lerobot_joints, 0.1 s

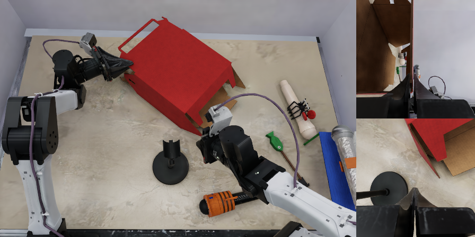R joints 37 74 34 6 1 16, 282 -75 93, 66 50 -56, 46 -86 -22, 0. L joints 0 137 83 54 60 -91, 536 149 132, 51 -86 0, 0 0 100, 2. Camera 13 10 862, 41 -3 -91, 0 -100 3
{"right_j1.pos": 36.9, "right_j2.pos": 74.2, "right_j3.pos": 34.4, "right_j4.pos": 6.3, "right_j5.pos": 0.7, "right_j6.pos": 15.6, "right_grip.pos": 0, "left_j1.pos": 0.4, "left_j2.pos": 137.0, "left_j3.pos": 82.8, "left_j4.pos": 53.6, "left_j5.pos": 59.9, "left_j6.pos": -90.5, "left_grip.pos": 3}

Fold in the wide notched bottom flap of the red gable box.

{"right_j1.pos": 37.3, "right_j2.pos": 73.5, "right_j3.pos": 34.4, "right_j4.pos": 5.2, "right_j5.pos": 2.2, "right_j6.pos": 16.1, "right_grip.pos": 0, "left_j1.pos": 0.2, "left_j2.pos": 137.0, "left_j3.pos": 82.1, "left_j4.pos": 53.8, "left_j5.pos": 60.9, "left_j6.pos": -90.5, "left_grip.pos": 0}
